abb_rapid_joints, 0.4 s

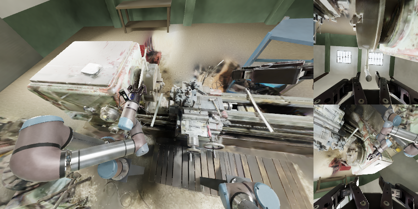R joints 101 -115 72 -98 -53 -4, 280 -99 968, 50 71 -50, -65 69 32, 60. L joints 32 -98 134 -221 -33 2, 511 302 678, 100 -2 6, 2 100 -5, 44. Camera 31 77 1162, 54 14 -83, 14 -99 -7
T_ROB_R: MoveAbsJ [100.6,-114.5,71.8,-97.8,-52.8,-3.7], vmax, fine, tool0;
T_ROB_R: g_MoveTo 59.7;
T_ROB_L: MoveAbsJ [32.1,-98.0,133.6,-220.6,-33.3,2.2], vmax, fine, tool0;
T_ROB_L: g_MoveTo 44.4;

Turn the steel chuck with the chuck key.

T_ROB_R: g_MoveTo 60.2;
T_ROB_L: MoveAbsJ [30.4,-92.9,134.2,-237.3,-31.8,12.7], vmax, fine, tool0;
T_ROB_L: g_MoveTo 44.7;
